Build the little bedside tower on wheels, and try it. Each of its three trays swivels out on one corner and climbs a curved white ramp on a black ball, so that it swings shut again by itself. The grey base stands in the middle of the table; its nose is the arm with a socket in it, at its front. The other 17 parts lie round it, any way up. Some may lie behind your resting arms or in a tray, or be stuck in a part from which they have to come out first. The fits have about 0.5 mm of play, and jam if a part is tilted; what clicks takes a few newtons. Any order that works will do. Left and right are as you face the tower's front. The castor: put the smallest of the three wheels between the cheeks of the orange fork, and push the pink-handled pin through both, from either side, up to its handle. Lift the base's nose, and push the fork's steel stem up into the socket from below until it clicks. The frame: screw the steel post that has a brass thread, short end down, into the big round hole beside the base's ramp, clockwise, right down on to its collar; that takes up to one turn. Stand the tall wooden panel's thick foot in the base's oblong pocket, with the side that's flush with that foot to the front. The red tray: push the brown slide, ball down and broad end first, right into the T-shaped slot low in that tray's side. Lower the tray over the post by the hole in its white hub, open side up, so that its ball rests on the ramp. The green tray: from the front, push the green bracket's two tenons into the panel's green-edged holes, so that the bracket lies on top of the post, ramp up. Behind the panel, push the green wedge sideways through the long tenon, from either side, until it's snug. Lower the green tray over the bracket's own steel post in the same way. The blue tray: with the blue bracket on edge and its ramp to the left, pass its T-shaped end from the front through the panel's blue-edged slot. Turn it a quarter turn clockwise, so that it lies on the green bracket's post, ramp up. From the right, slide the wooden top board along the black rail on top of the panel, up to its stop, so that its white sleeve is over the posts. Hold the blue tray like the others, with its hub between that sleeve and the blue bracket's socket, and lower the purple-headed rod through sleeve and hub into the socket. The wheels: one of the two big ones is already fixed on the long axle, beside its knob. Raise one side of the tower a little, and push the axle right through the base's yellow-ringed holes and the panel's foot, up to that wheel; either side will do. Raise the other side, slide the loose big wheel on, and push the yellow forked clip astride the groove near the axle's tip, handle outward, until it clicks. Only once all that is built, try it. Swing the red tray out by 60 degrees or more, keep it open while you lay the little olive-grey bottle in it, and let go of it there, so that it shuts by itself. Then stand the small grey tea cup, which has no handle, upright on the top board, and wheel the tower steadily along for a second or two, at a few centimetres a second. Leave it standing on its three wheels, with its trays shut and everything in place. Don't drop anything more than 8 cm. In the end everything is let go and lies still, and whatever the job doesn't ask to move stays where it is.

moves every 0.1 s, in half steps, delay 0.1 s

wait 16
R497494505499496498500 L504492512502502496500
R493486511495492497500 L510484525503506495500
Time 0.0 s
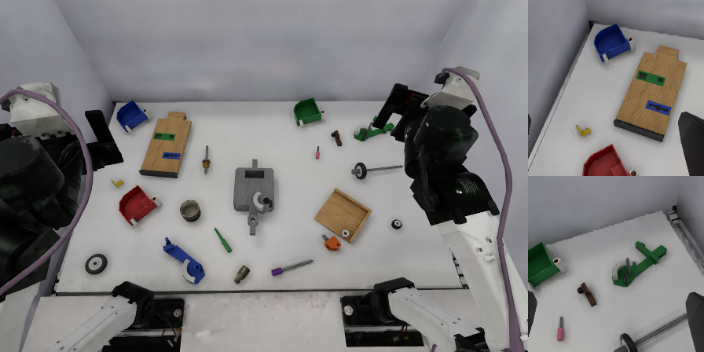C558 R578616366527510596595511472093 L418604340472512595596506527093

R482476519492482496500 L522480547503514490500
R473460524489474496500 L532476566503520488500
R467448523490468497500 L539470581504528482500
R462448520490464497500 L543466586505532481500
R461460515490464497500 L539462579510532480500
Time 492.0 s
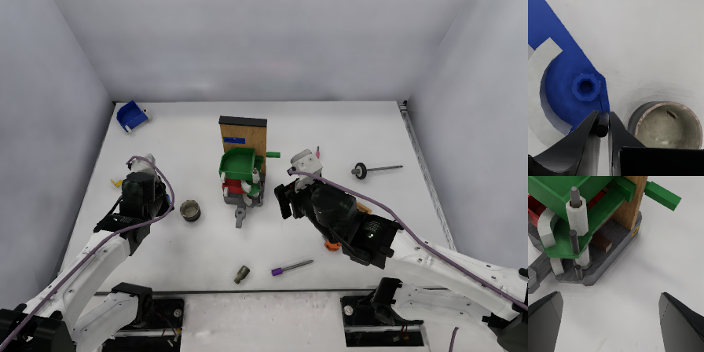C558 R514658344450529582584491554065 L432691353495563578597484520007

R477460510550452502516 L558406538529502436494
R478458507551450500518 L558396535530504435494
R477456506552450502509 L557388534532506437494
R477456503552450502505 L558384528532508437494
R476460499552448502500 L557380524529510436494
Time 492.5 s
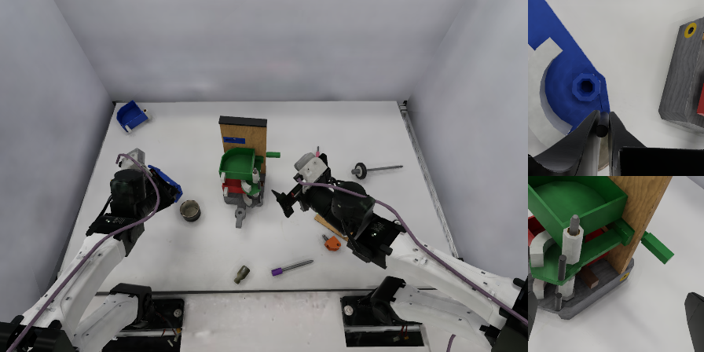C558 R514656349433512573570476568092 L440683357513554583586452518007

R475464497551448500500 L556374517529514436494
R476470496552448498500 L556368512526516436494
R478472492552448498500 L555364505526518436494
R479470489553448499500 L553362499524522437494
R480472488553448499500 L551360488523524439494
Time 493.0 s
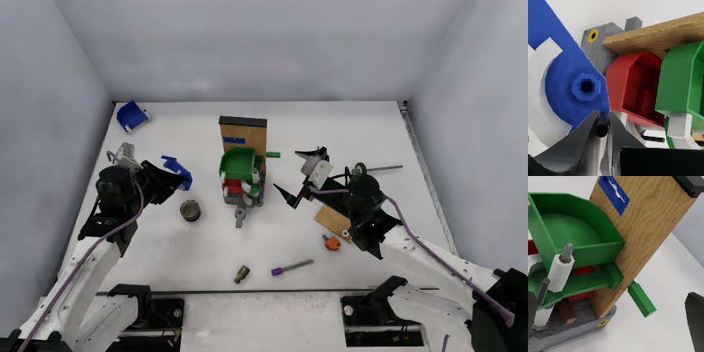C558 R513653354418497557552459575092 L447669358532540586565425510007

R482472486552448498500 L548358480523528441494
R485476481542460498500 L548356470521530443494
R486476476531470501500 L547356463519534444494
R487472474522480503500 L544364452516536446494
R492478481516488500500 L543370445513540449494
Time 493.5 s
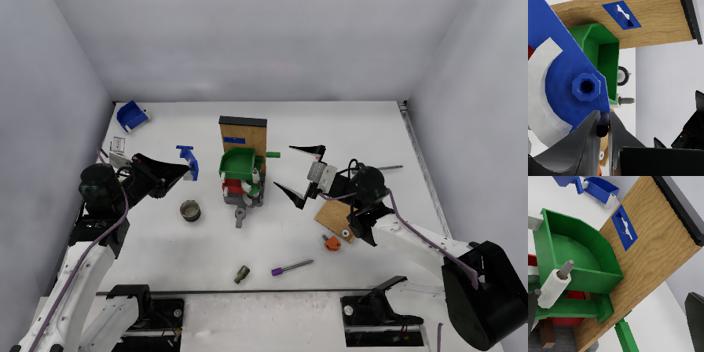C558 R511652354408488536536444574092 L454653355552521583538407500007

R496490488510492500500 L548388447508540453494
R497494492507494499500 L553402451504542453494
R497494492506496501500 L561438467499536460494
R498496494 L564466480497530467494
R499498496 L561492490493524475494
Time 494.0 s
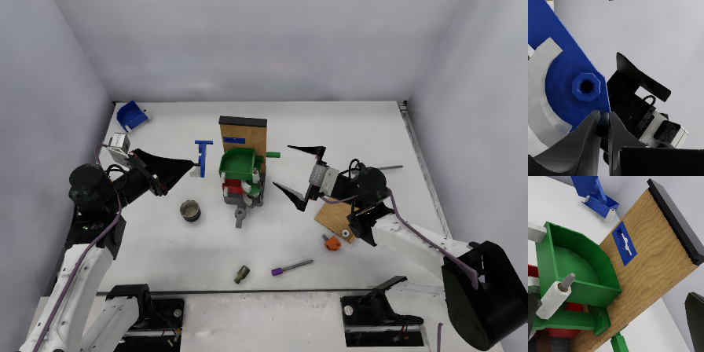C558 R511650353407486533534441573092 L461640349569505572512401496007

R499498496 L549506494491518479494
R499500496 L537504499494512482494
R499500496 L526494500499508486494
R499500496 L519490505501504489494
R499502496 L513488510503502490494
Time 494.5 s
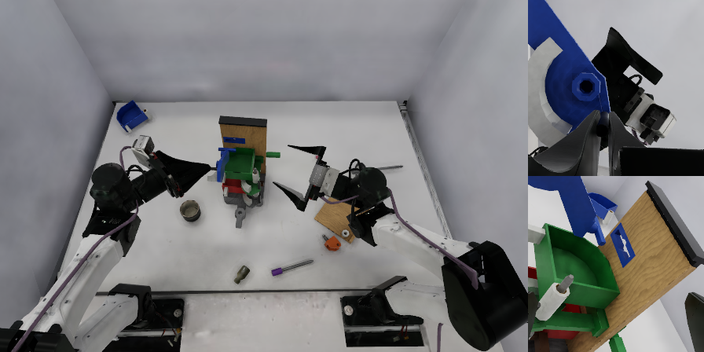C558 R511649353407486533534441573092 L469644349577503564502400503007

R499502496 L513492513502502493494
R499502496 L513494513502502493494
R499502496 L513494513502502493494
R499502496 L513490510503502495494
R499502496 L509488505505500496494
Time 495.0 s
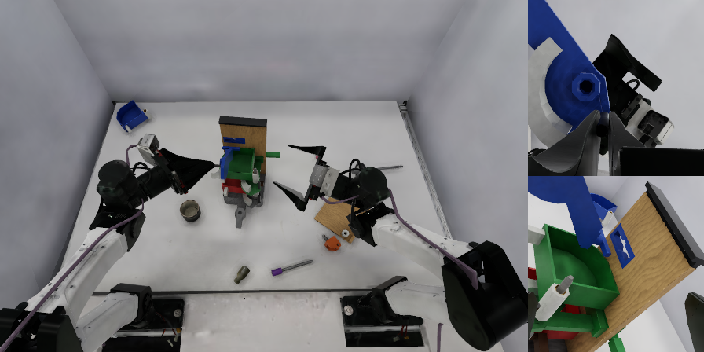C558 R511649353407486533534441573092 L471645352577503563499400505007

R499504496 L507484502505500496494
R499504498 L504482499505500496494
R499504498 L504482499505500496494
R499506498 L504482499505500496494
R499506498 L504482499505500496494
R499506498 L504482499505500496494
R499506498 L506482498506502498494
R499506498 L506482498506502498494
R499506498 L503482498506502498494
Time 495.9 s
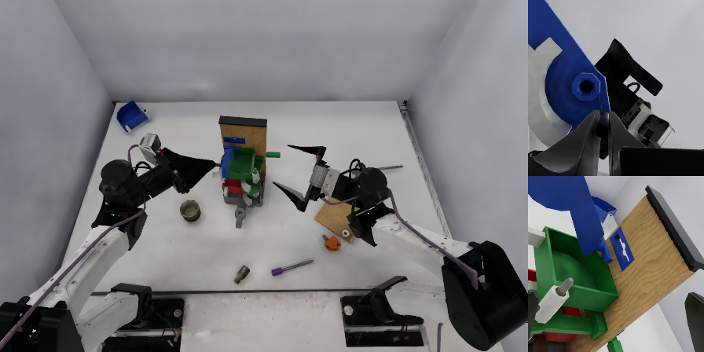C558 R511649352406485532534440572092 L471646352577503563499400505007

R499506498 L503484498505500496494
R499506498 L503484498505500496494
R499506498 L503484498
R499506498 L503486498
R499506498 L503488498
R500506497 L503488498
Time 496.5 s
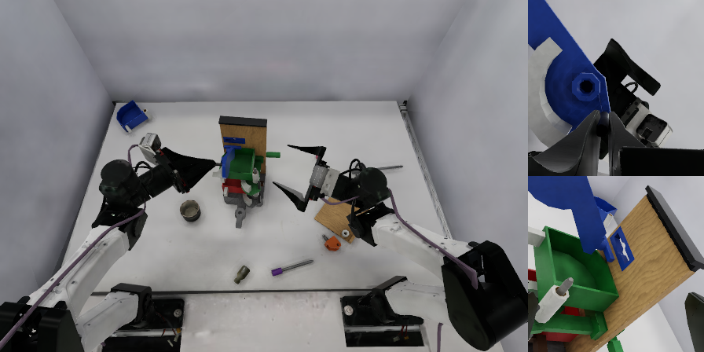C558 R511649352406485532534440572092 L472645352577502563498400505007

R502504499 L503488498
L503488498
L503488498
L502490499
L502490499
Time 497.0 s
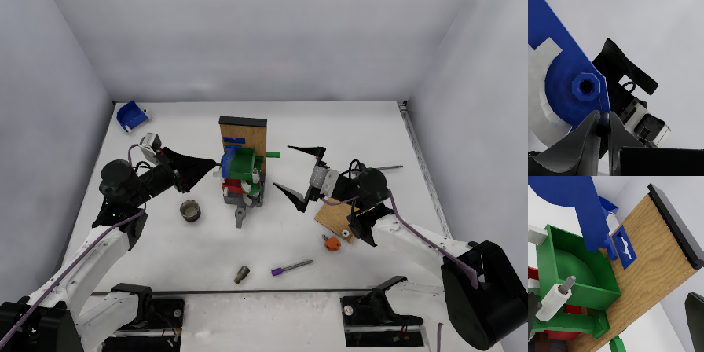C558 R511649352406486532534440573092 L472645352577501563498400505007

L502490499
L502492499
L502492499
L502492499
L502492499
L502492499
L502492499
L500494500
L500494500
L500494500
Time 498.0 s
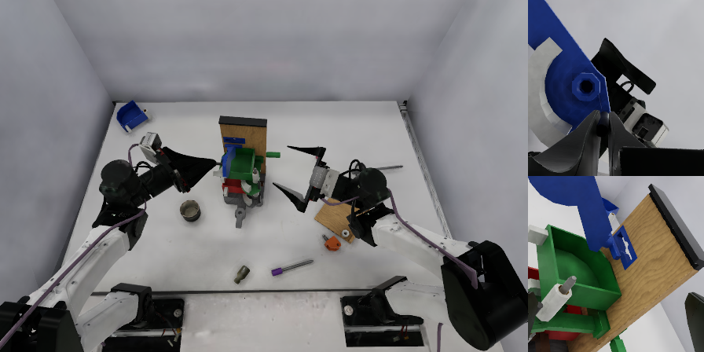C558 R511649352406486532533440573092 L472644352577500563497400504007

L500496500
L500496500
L500496500
L500496500
L500496500
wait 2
L499496498
L499496506
L500496510501502502494
L501494517
L502494522501502504494
L502490516
L502490509
L500496503
hold
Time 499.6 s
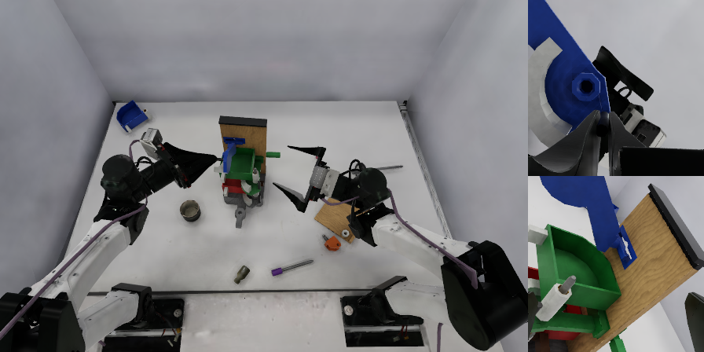C558 R511649352406486532534440573092 L472643355577501563498400504007

hold
L500502503502500499494
L498504504499496496494
L498504504
L497506502
L497512502
L496514501
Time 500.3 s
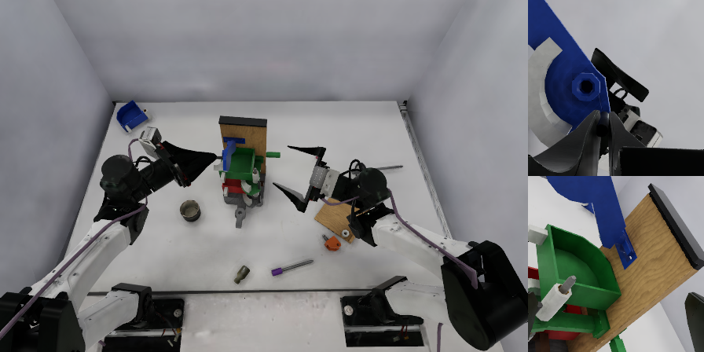C558 R511650352406486532534440573092 L472642355577499564497400502007

L498516501
L497516500
L498516501
L497516500
L498516501
L498516501
L497516500
L497516500
L497516500
L498516501
L498516501
L498516501
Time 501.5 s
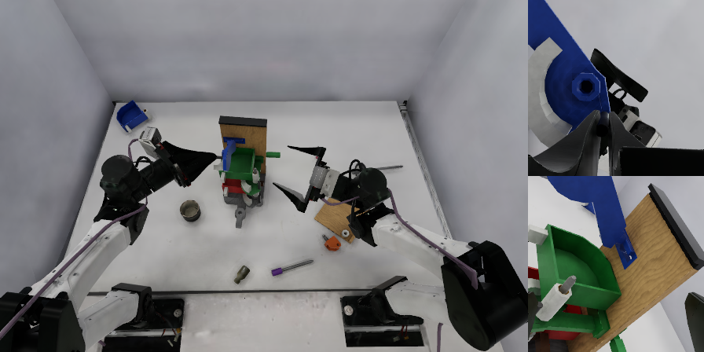C558 R511649352406486532534440573092 L472642355577498564496400502007

L498514501
L498514501
L500514500
L500514500
L498514501
